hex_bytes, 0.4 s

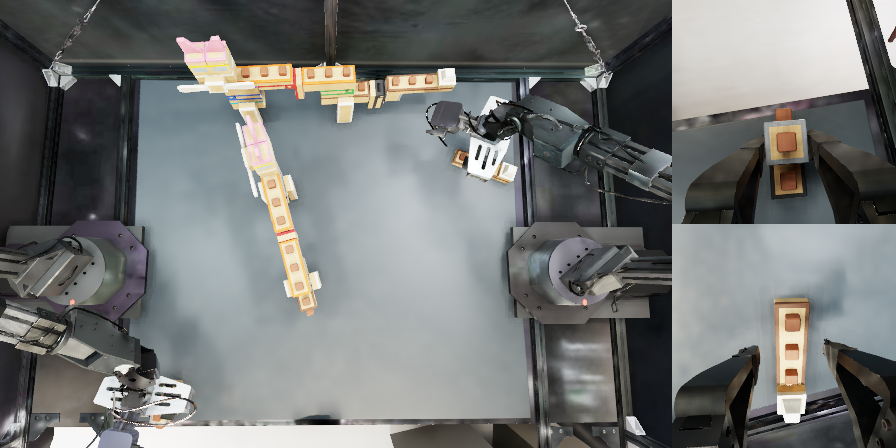R 293 796 232, 0 100 0, 32 0 95, 49. L -312 796 -262, -5 76 -65, -100 1 9, 31. Camera 850, 2 99 11, 100 -2 0

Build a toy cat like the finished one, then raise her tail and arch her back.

7EF80881480A7E081B17A800800800800800800FFF
